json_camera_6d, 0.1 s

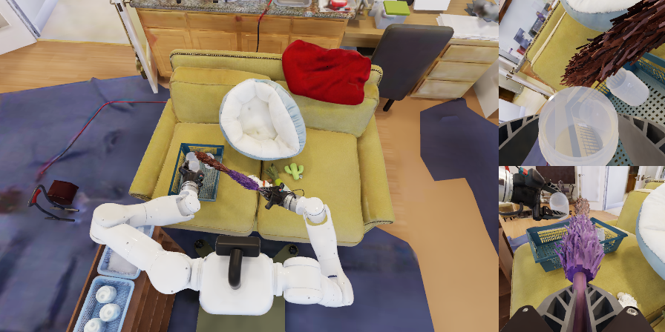R 54 122 1309, -78 -25 58, 54 -73 41, 6. L -290 3 1376, -6 -59 80, 61 61 50, 64. Camera 1403, 0 -49 -87
{"right": {"position": [0.054, 0.122, 1.309], "rotation": [-0.321, -0.633, -0.704, 0.542, -0.733, 0.412], "gripper": 0.006}, "left": {"position": [-0.290, 0.003, 1.376], "rotation": [0.786, -0.523, -0.329, 0.615, 0.611, 0.499], "gripper": 0.064}}

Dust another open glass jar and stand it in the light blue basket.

{"right": {"position": [0.002, 0.100, 1.317], "rotation": [-0.324, -0.615, -0.719, 0.505, -0.755, 0.419], "gripper": 0.000}, "left": {"position": [-0.288, -0.004, 1.365], "rotation": [0.830, -0.454, -0.323, 0.557, 0.657, 0.508], "gripper": 0.023}}
